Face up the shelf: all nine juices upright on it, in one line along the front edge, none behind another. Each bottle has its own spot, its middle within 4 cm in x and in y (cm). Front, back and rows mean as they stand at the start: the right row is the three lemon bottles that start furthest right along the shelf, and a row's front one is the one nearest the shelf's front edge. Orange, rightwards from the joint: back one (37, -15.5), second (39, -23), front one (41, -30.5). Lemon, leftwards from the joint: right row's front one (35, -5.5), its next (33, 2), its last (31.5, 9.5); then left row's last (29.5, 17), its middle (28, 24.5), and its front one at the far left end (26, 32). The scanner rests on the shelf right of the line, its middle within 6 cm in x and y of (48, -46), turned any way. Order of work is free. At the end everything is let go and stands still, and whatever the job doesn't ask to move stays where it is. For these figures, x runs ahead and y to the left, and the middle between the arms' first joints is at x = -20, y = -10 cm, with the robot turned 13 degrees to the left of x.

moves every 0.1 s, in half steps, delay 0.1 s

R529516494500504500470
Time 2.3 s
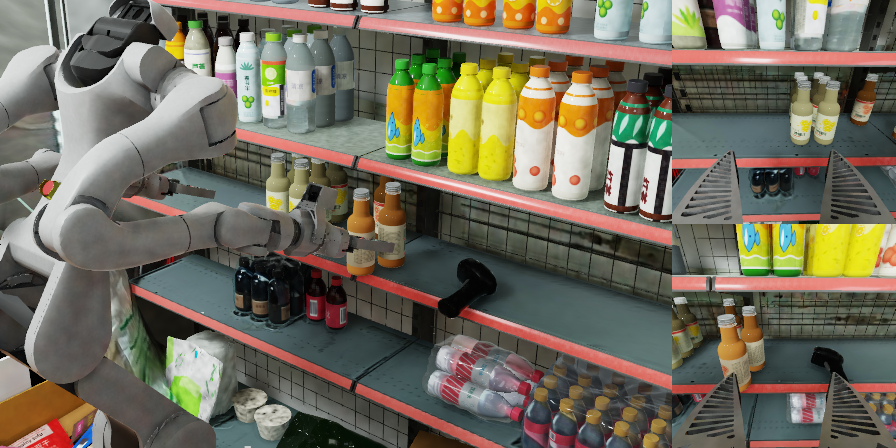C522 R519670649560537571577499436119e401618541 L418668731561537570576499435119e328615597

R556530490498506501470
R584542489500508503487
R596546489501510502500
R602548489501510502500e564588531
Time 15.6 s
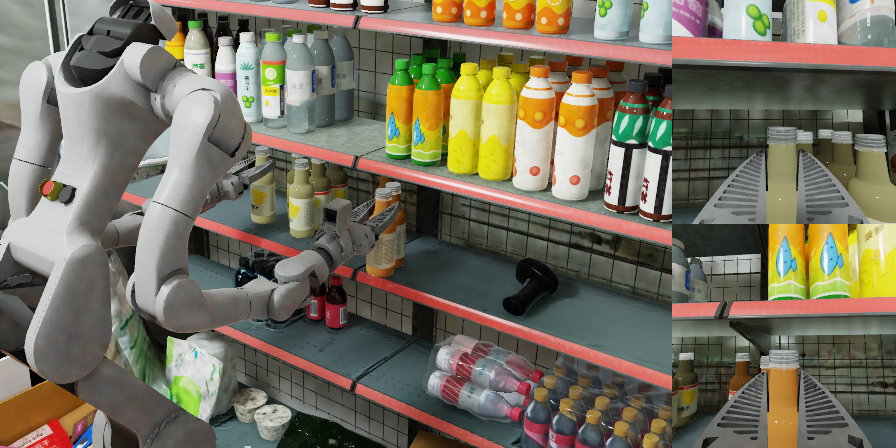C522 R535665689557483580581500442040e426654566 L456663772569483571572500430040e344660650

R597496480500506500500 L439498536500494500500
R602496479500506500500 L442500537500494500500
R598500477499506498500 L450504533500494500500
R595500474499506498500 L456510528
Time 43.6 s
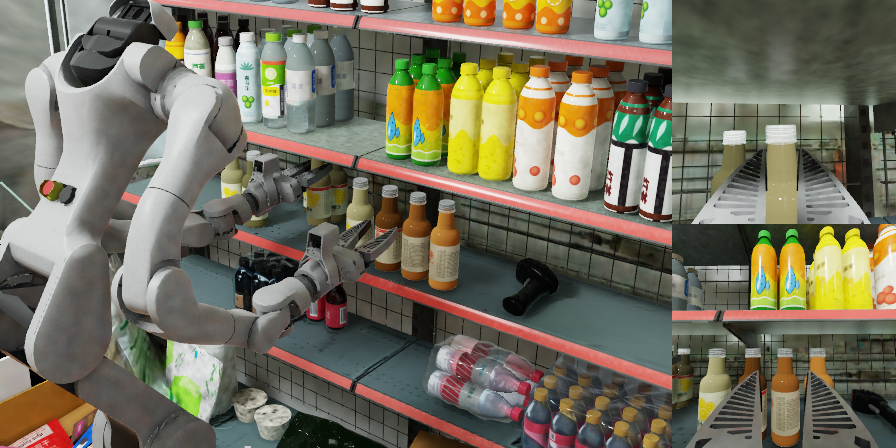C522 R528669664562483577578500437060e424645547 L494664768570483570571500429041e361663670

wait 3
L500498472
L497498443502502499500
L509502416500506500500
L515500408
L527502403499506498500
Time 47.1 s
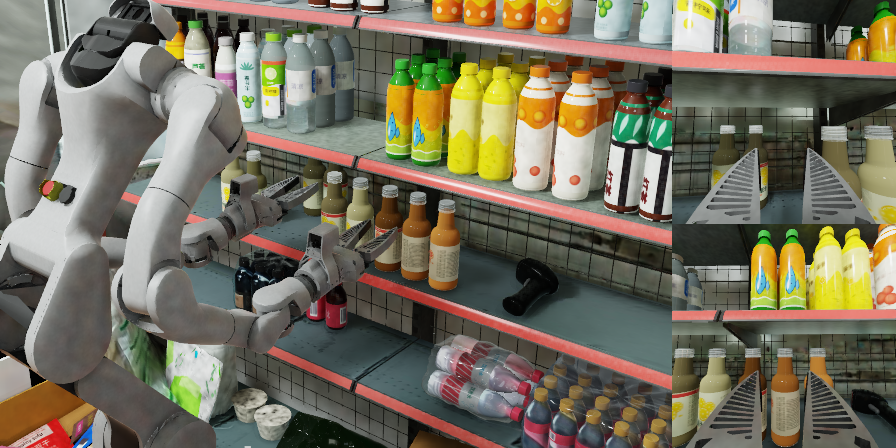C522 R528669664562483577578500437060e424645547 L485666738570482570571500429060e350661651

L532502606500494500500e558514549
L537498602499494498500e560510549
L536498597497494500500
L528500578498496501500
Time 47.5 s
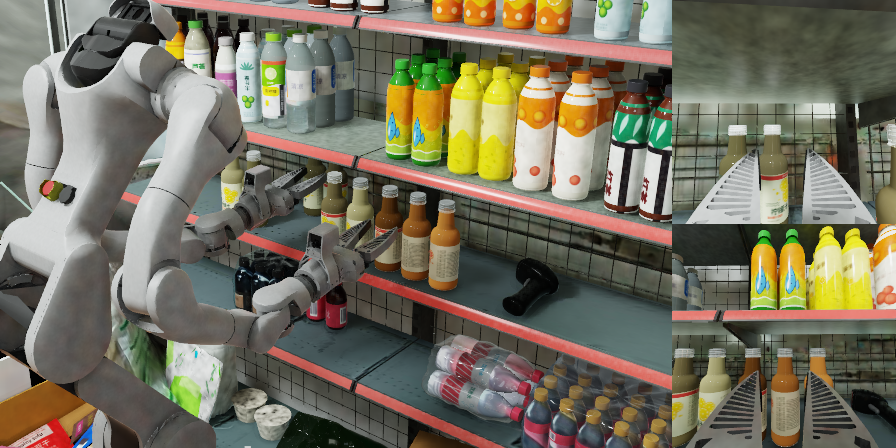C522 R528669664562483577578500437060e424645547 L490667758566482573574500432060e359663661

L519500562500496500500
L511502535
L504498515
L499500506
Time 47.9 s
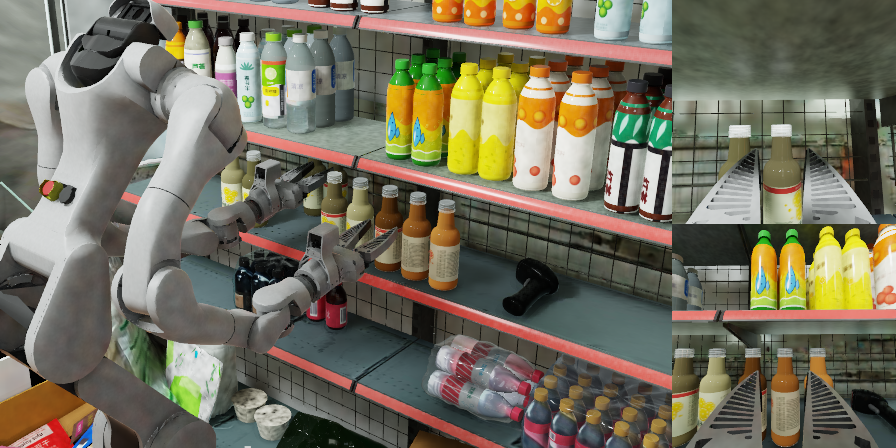C522 R528669664562483577578500437060e424645547 L493667768565482574575501434060e365663667

L498500504
L498500504
L498500504
L498500504
hold
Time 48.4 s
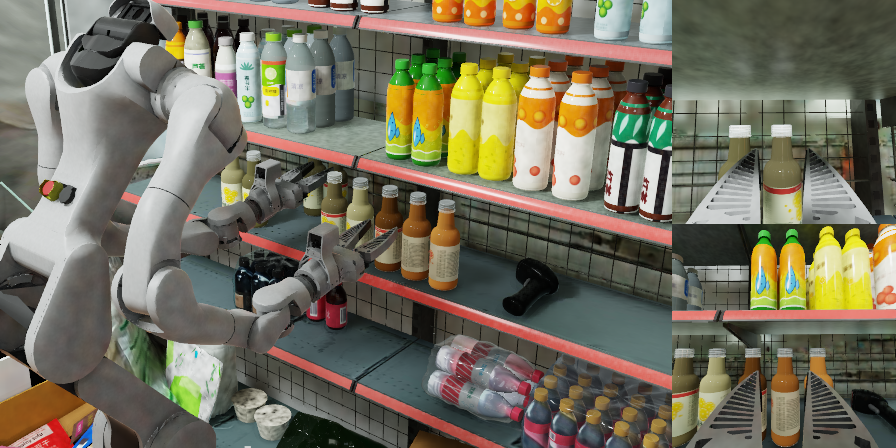C522 R528669664562483577578500437060e424645547 L493667768565482574575501434060e366663668

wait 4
L516502520498496501500
L534502539500492500500
L544498544500494500500
L543490537502496499500
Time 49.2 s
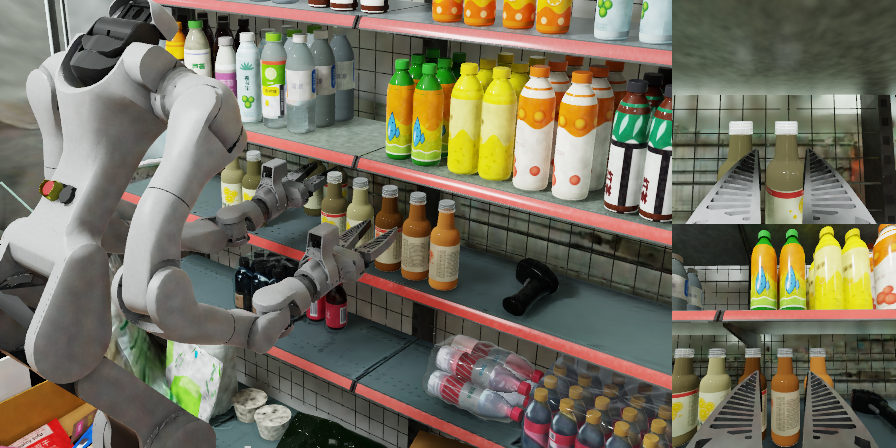C522 R528669664562483577578500437060e424645547 L497668774562484577578500437060e371663671

L535492533
L522492518
L517492515
L517496515
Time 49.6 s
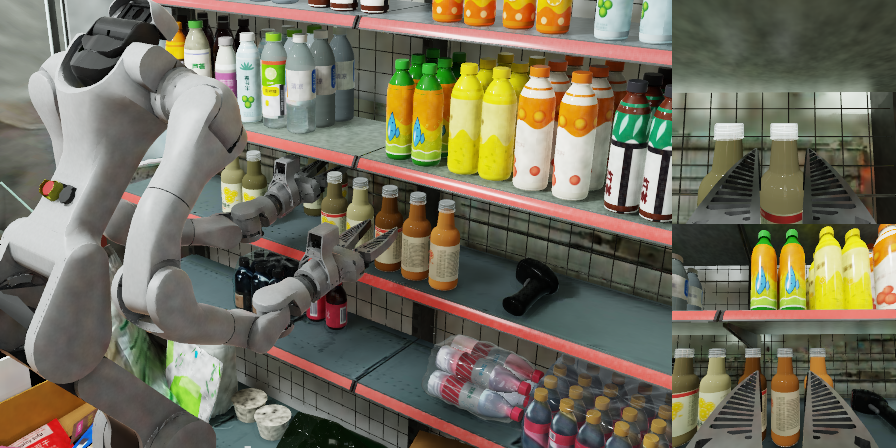C522 R528669664562483577578500437060e424645547 L503667780561483578579500438060e378662677

L515494516
L512494511
L507496505502500499477
L503498500500500500477
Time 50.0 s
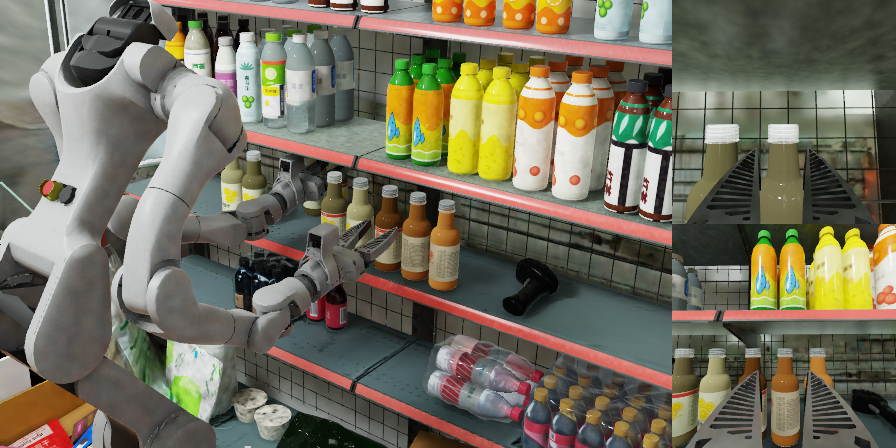C522 R528669664562483577578500437060e424645547 L505667782561483577579500438053e381661679

L502498499500500500491
L500498497500500500495
L500498497502500499495
L500498497502500499495
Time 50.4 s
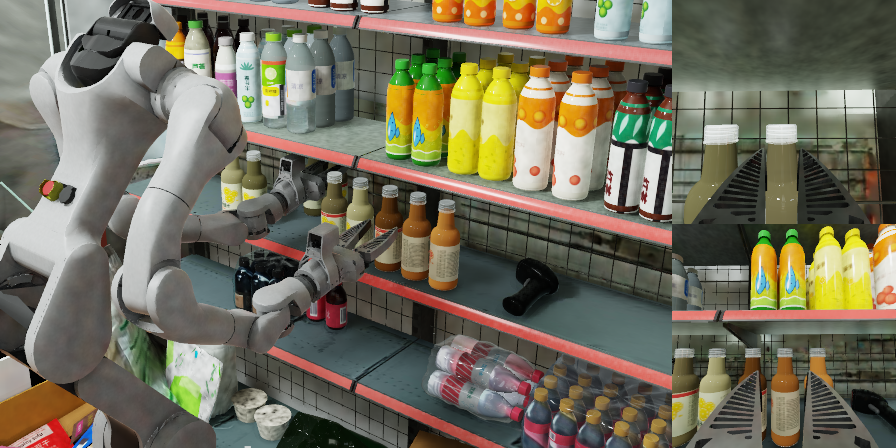C522 R528669664562483577578500437060e424645547 L505667783561483578579500438042e381660680

L500486497500500500505
L502474499
L500478497
L500492497
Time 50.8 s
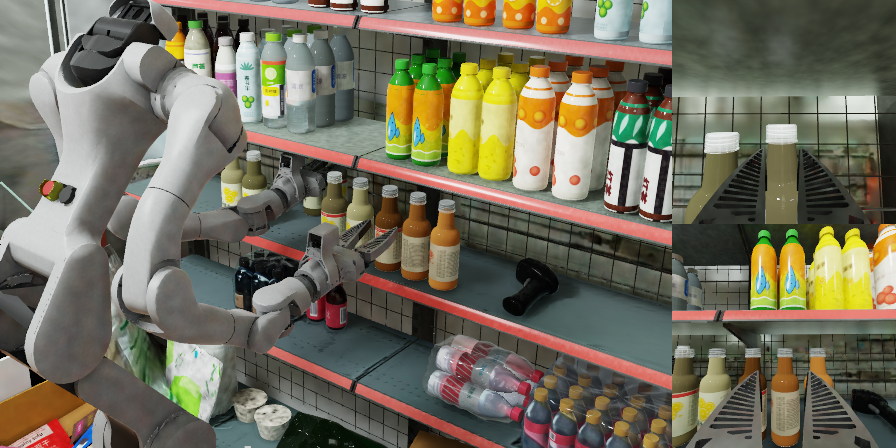C522 R528669664562483577578500437060e424645547 L505664783560483578579500439042e381661679

hold
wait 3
L494498471502502499500
L489498445502504499500
L479500427500506500500
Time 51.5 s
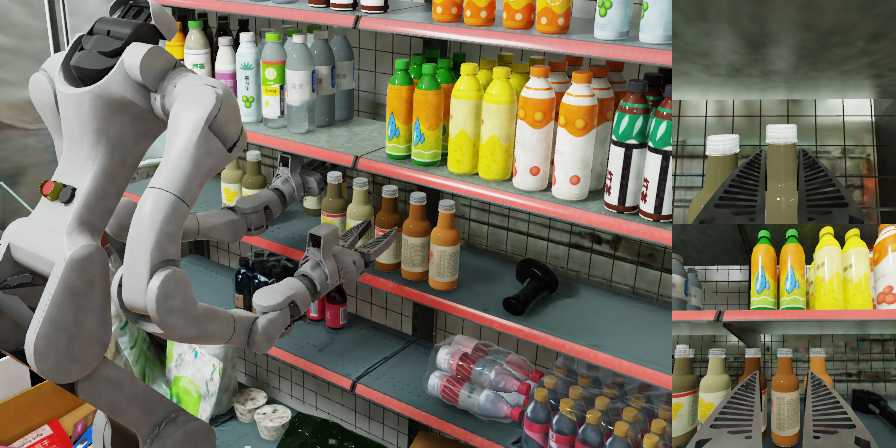C522 R528669664562483577578500437060e424645547 L504663780561483577578500438042e379661676

L469504424500506500500
L467508424500506503500
L467508424500506503500
L464506418500510500500
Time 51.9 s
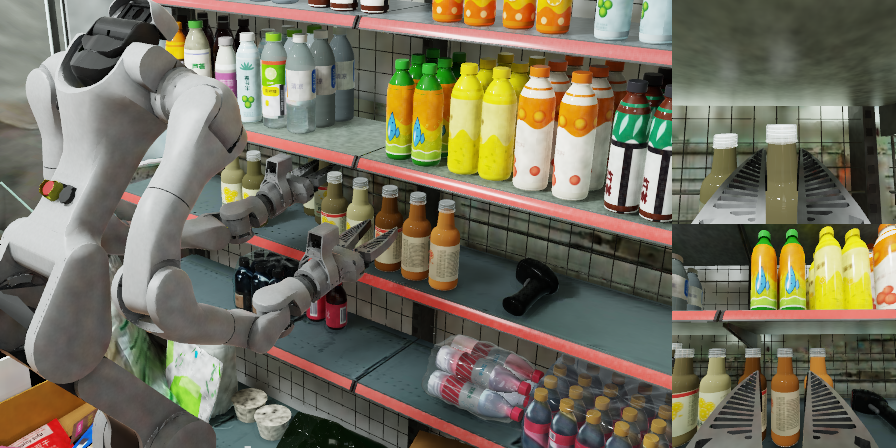C522 R528669664562483577578500437060e424645547 L499662765564483575576499435042e369663666

L464508411500512500500
L470506416500512500500
L475506422500512500500
L484506439500508500500
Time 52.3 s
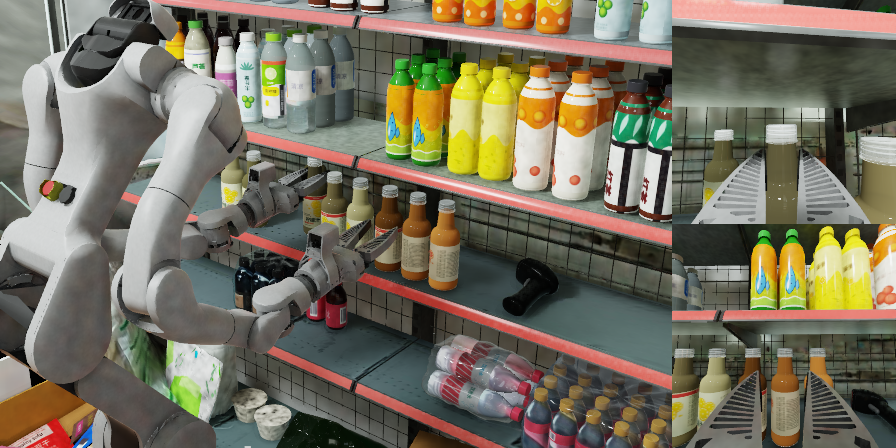C522 R528669664562483577578500437060e424645547 L493664749570483570571500429042e358663657

L489508452500506500500
L497510474
L500512490
L501508494
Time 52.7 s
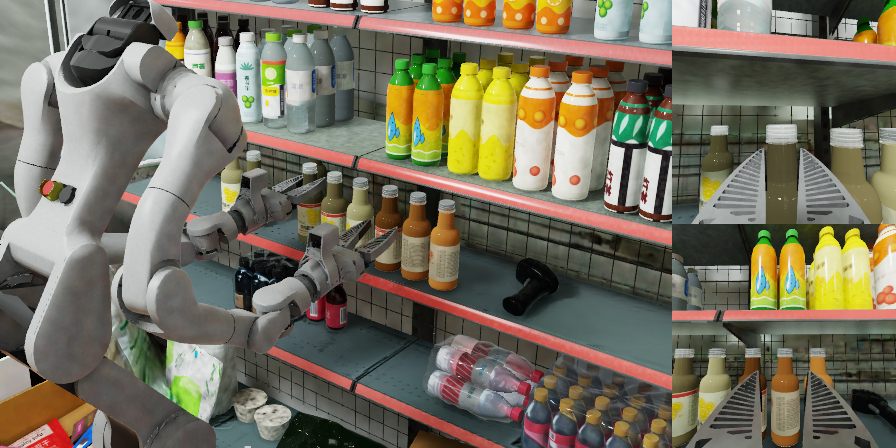C522 R528669664562483577578500437060e424645547 L490666742572484568568500427042e353662654

hold
hold
hold
L500498497502500499520
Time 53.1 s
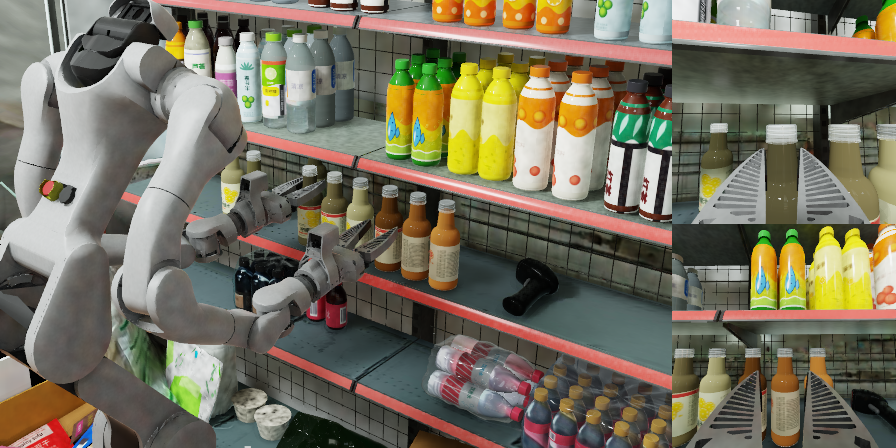C522 R528669664562483577578500437060e424645547 L490667741572483567568500427042e353662654

L500498497500500500520
L481502480500500500512
L461506462
L449506456498494501500
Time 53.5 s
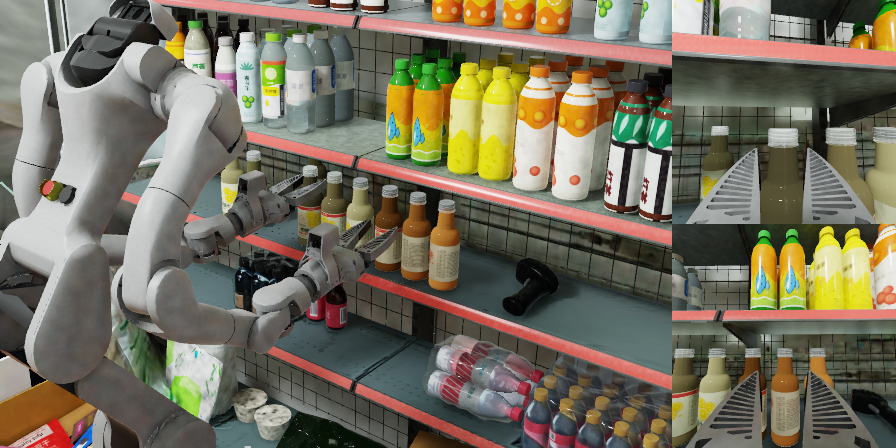C522 R528669664562483577578500437060e424645547 L487666738572482567568500427060e351661651

L443506459498488501500
L439506488498486501500
L436506516497484500500
L446502544500484500500
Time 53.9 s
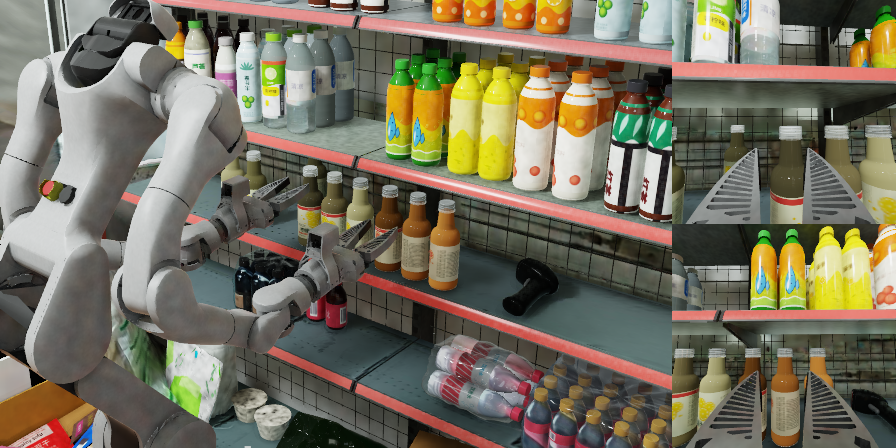C522 R528669664562483577578500437060e424645547 L477666735566483573574500432060e345659645

L459502557500486500500
L470500552500490500500
L488504559497490500500
L503506570497490500500
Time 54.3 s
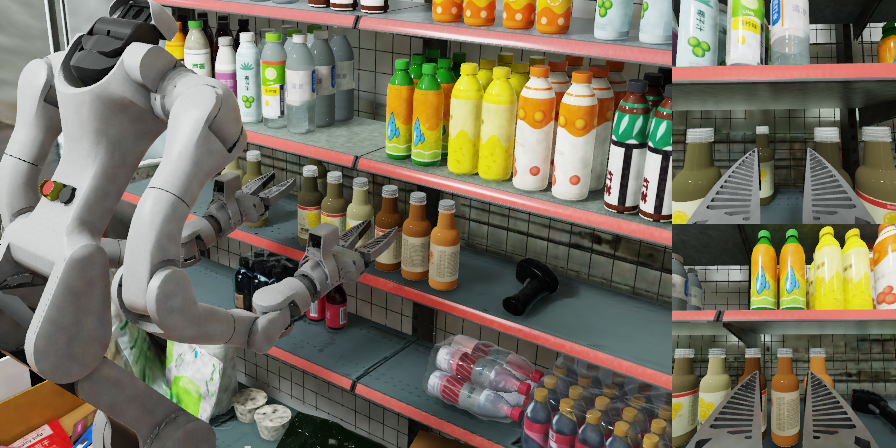C522 R528669664562483577578500437060e424645547 L470666744560482578579501439060e345659646

L507504572499490498500
L516504570499490498500
L525506572497490500500e557514529
L528504573497490500500e559512532
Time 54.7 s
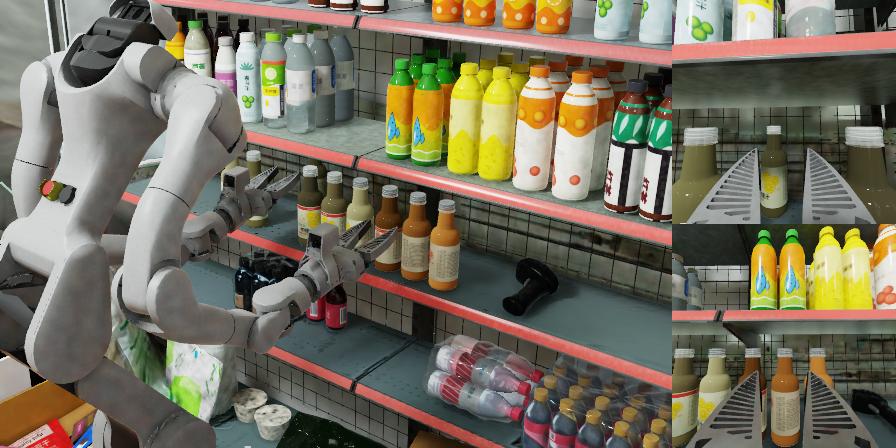C522 R528669664562483577578500437060e424645547 L472666758555482582583500444060e353662651

L531500563500492500500
L527500555500494500500
L521502548
L516502539498496501500
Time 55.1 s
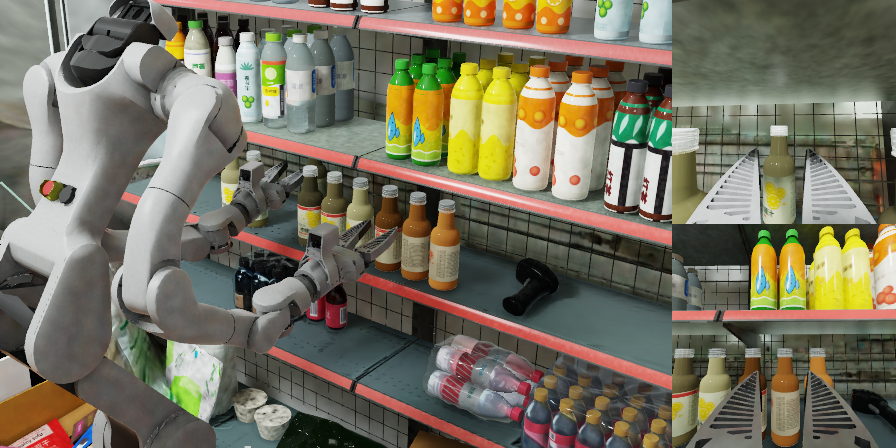C522 R528669664562483577578500437060e424645547 L478666769551482584585500448060e362664658

L510504528
L508504522497496500500
L506506521
L505506519
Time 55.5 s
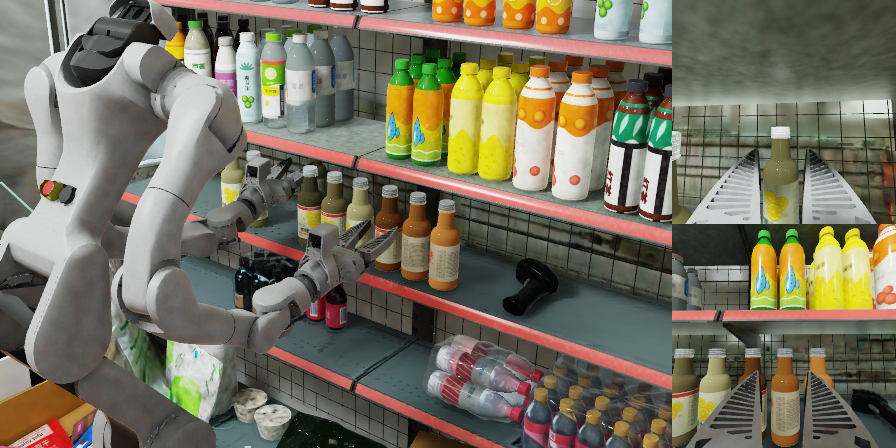C522 R528669664562483577578500437060e424645547 L480665774550482585586500450060e366664662

L504508517
L504508515498498501500e506500521
L503508513e506500521
L503508513
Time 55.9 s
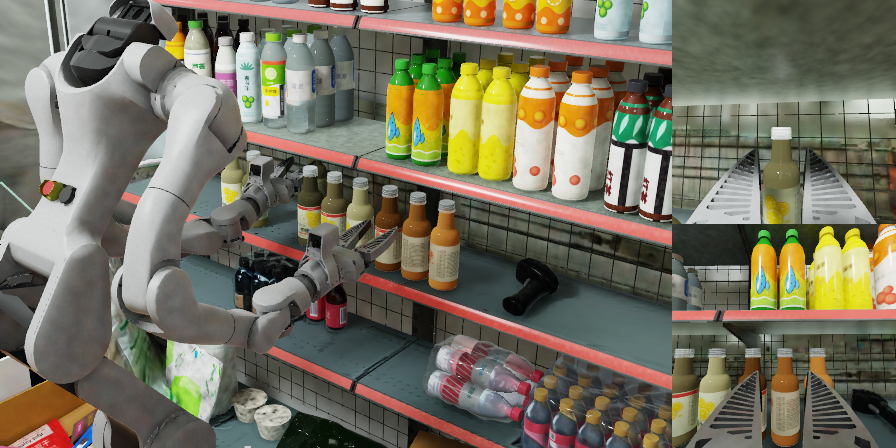C522 R528669664562483577578500437060e424645547 L481665777549482585587500450060e368664664

L503508513497498500500
L500506510
L498506507
L497508503
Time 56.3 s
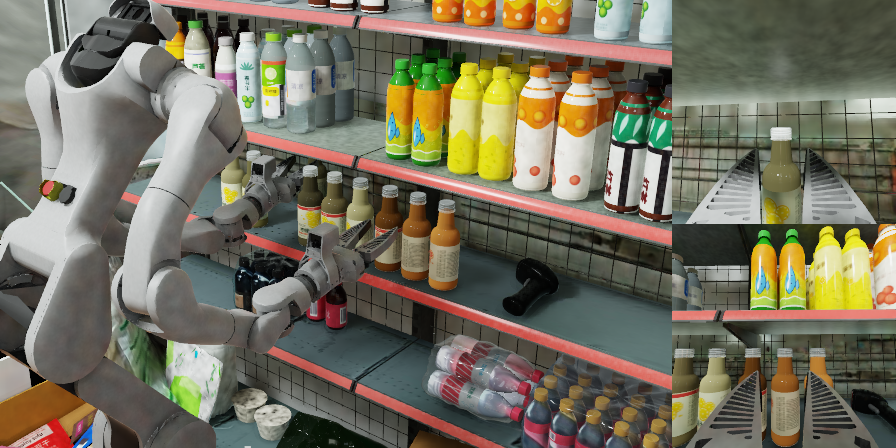C522 R528669664562483577578500437060e424645547 L482665778549482585587501451060e369664666

L497508503
L497508503
L497506503
L497504503
hold
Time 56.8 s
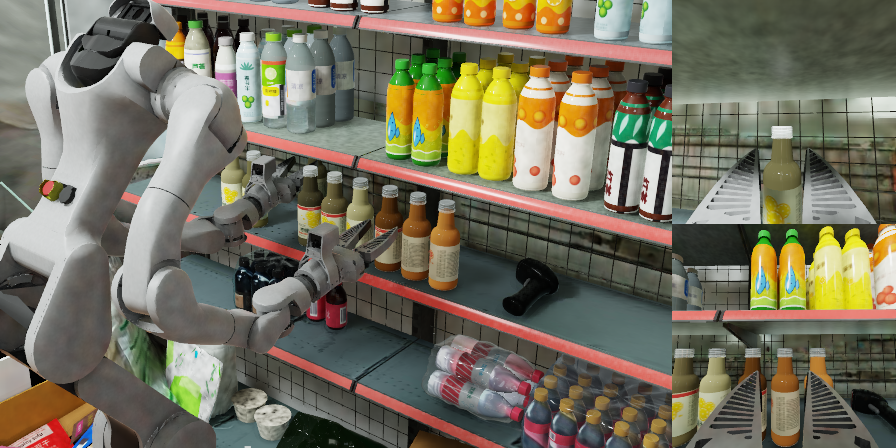C522 R528669664562483577578500437060e424645547 L482666779548483586587500451060e369664666

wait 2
L512502521
L524502542
L532494552
L532488546
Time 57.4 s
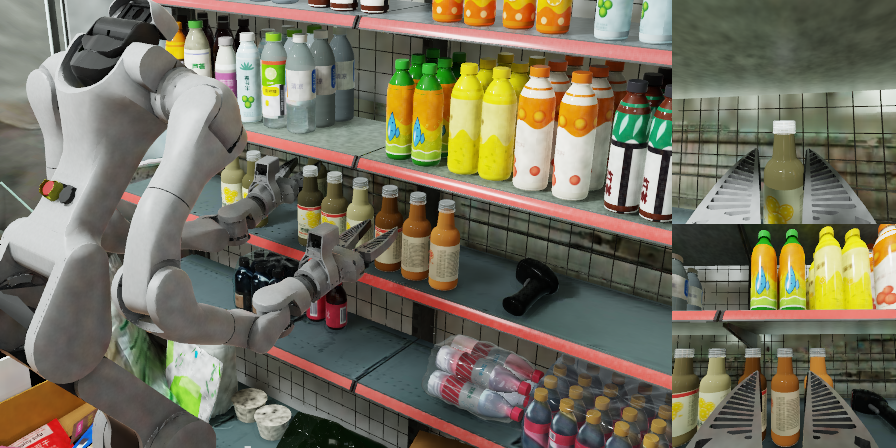C522 R528669664562483577578500437060e424645547 L484668784548484586587500452060e372663670

L528486537
L516486520
L514488517
L514492520
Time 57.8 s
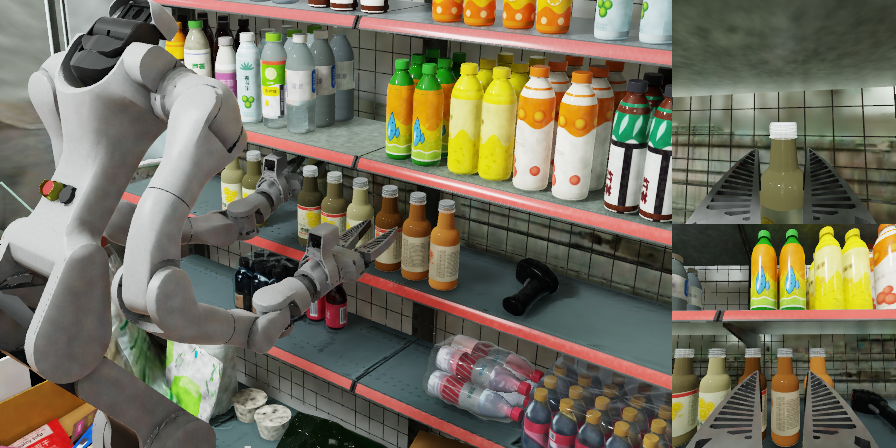C522 R528669664562483577578500437060e424645547 L488668791548484586587500451060e377662676

L514492520
L510490512
L507490505502500499477
L504492502502500499477
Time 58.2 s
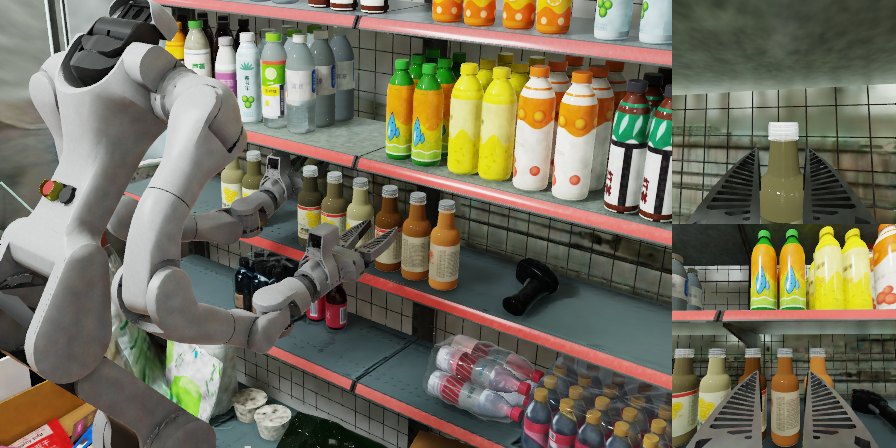C522 R528669664562483577578500437060e424645547 L490667794548484586587500451053e379661679

L503494500502500499491
L502494499
L502494499
L502494499
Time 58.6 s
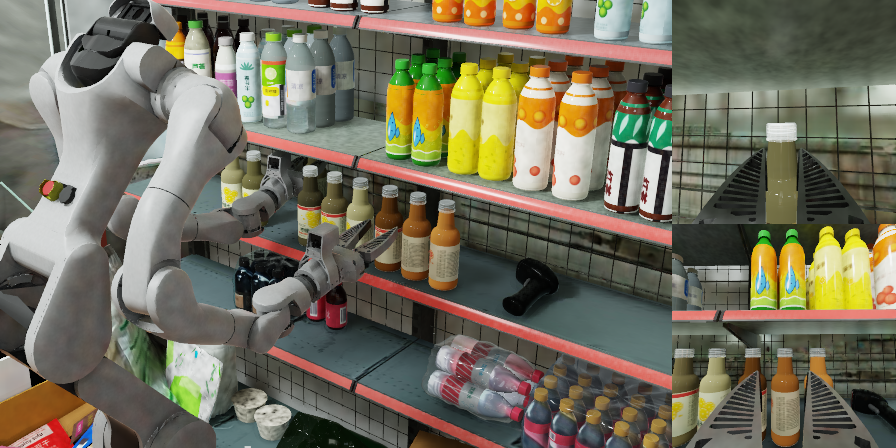C522 R528669664562483577578500437060e424645547 L490667794548484586588500452041e380661679

L502482499502500499506
L502468499
L502476499
L502492496
L502498496
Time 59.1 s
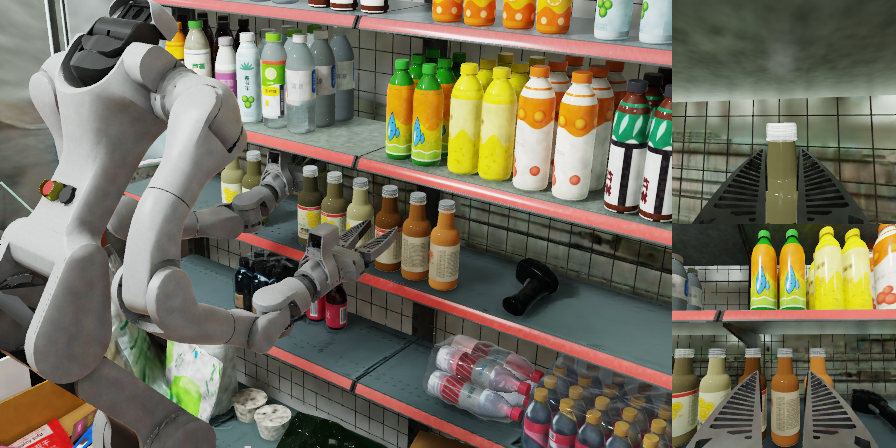C522 R528669664562483577578500437060e424645547 L490664794547483587588499452041e379661679

L503498497
L503496497
L503496497
L502496499
hold
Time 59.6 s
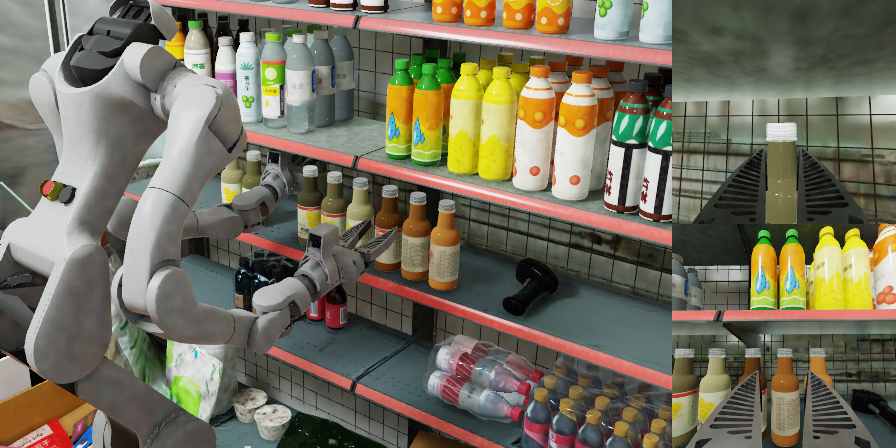C522 R528669664562483577578500437060e424645547 L490663794547483586588499452041e379661678

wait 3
L488500476500502500500
L474500452500504500500
L465506438501506502500
L461510434500506503500
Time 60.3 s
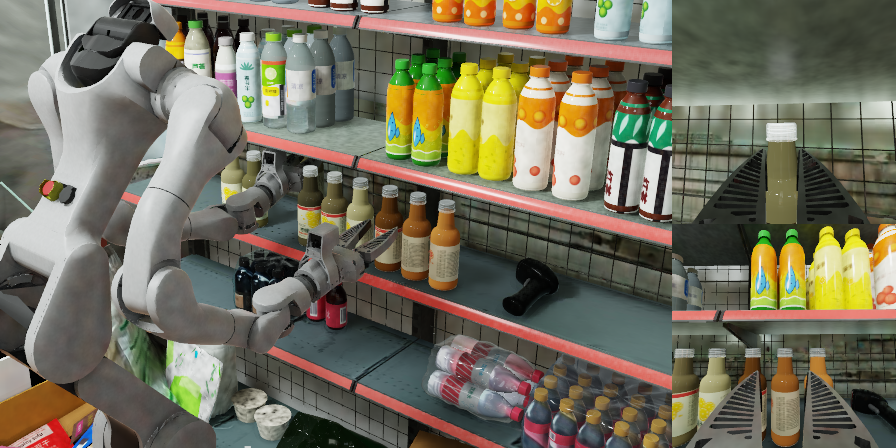C522 R528669664562483577578500437060e424645547 L487662788549482585587499450041e374662673

L462508431498506501500
L460508429
L458508426498506501500
L457506422500508500500
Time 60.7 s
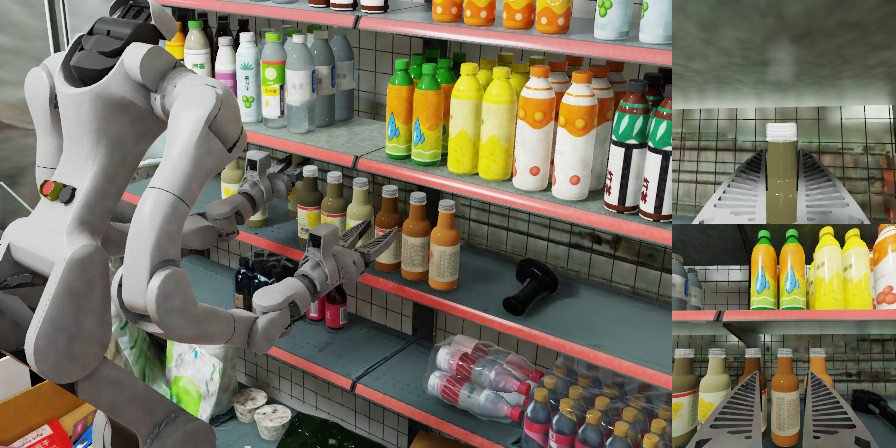C522 R528669664562483577578500437060e424645547 L480662774552483583585500447041e363664663

L462510428500508500500
L466510433500508500500
L474510449500506500500
L480510460
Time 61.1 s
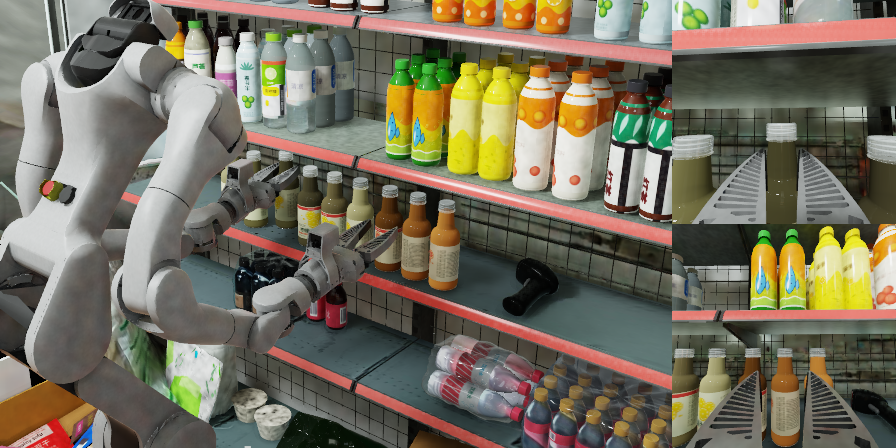C522 R528669664562483577578500437060e424645547 L473664761557483581582500443041e352662654

L489512478
L496512493
L499510498
hold
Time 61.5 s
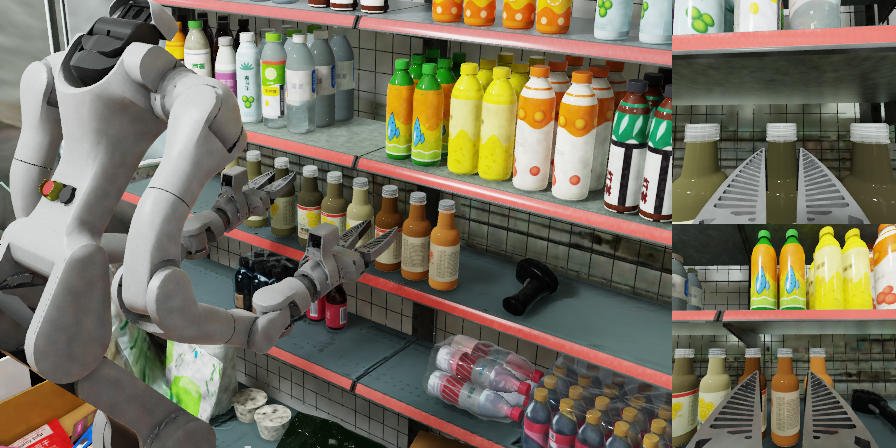C522 R528669664562483577578500437060e424645547 L471667757558483580581500442041e350661652

hold
hold
hold
L498498501500502500521
L497498500500502500521
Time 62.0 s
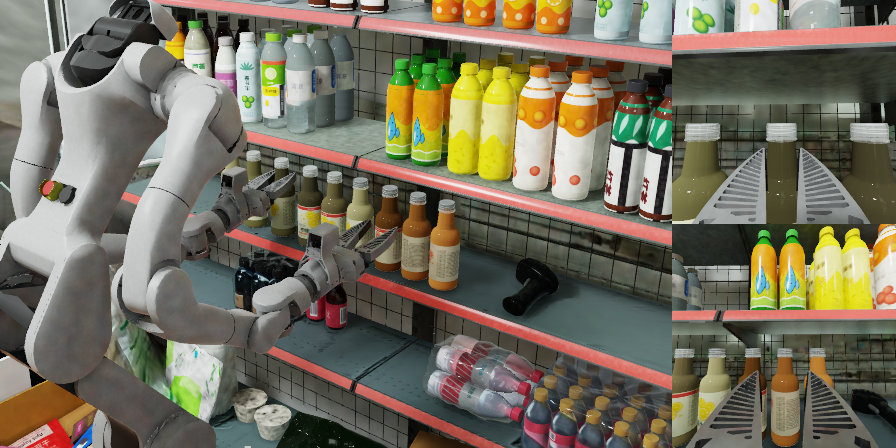C522 R528669664562483577578500437060e424645547 L471667757558483580581500441045e350661652

L482502481500500500512
L468504461
L455506441
L445506429
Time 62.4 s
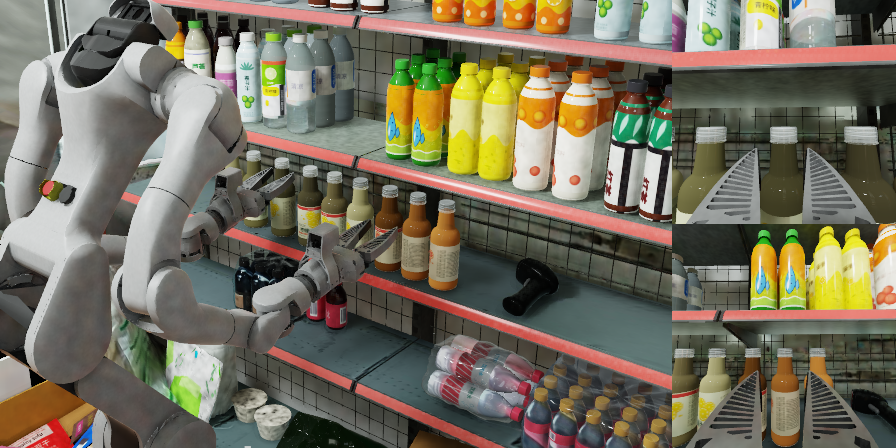C522 R528669664562483577578500437060e424645547 L467666752558482580581500441060e346660648

L444508422
L447508422
L458508436
L468508451
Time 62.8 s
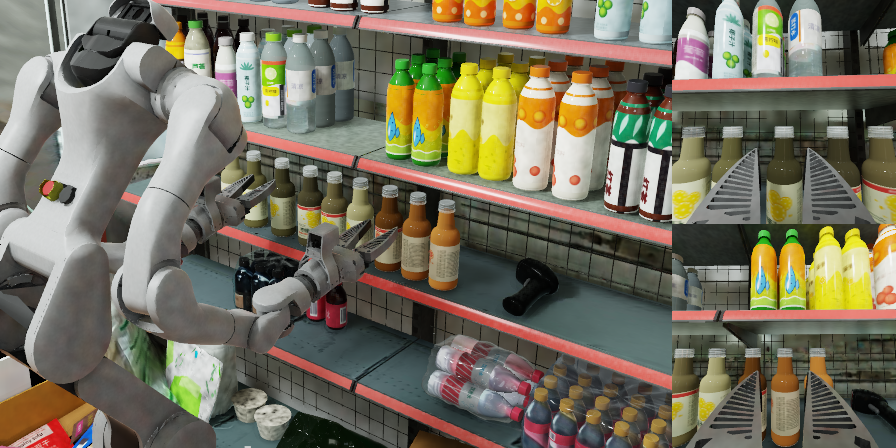C522 R528669664562483577578500437060e424645547 L457666738558482580581500442060e337655639

L483506473
L494504489
L499500496
hold
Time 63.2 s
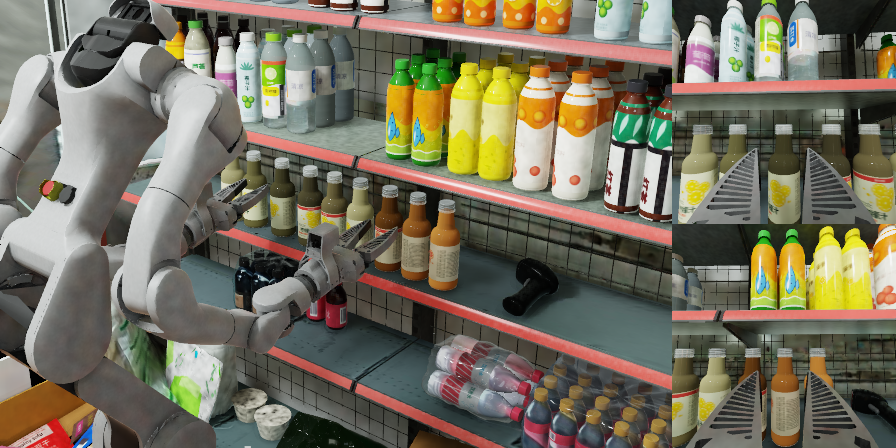C522 R528669664562483577578500437060e424645547 L453667734558482580581500441060e334652636

hold
hold
hold
hold
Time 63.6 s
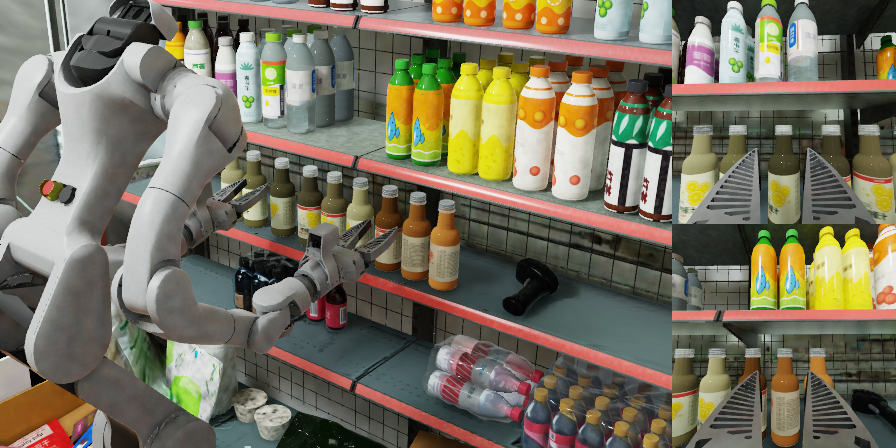C522 R528669664562483577578500437060e424645547 L453666733558482580581500441060e333652636

hold
hold
hold
hold
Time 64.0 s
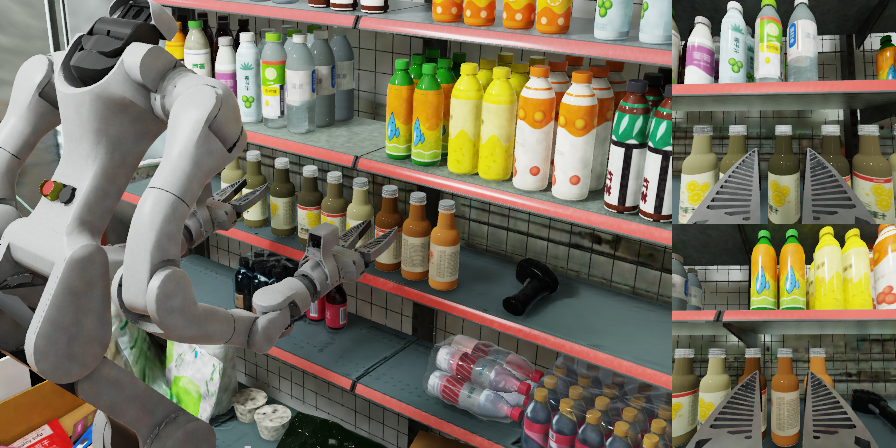C522 R528669664562483577578500437060e424645547 L453666733558482580581500441060e333652636

hold
hold
hold
hold
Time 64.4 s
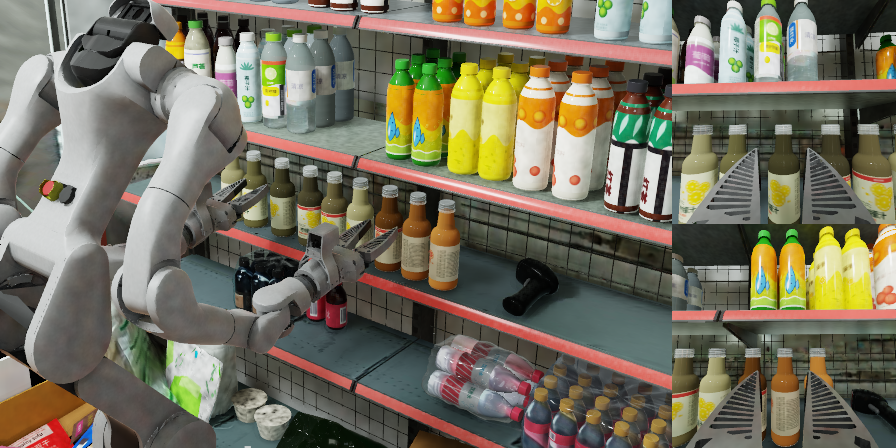C522 R528669664562483577578500437060e424645547 L453667733558483580581500441060e333652636

done
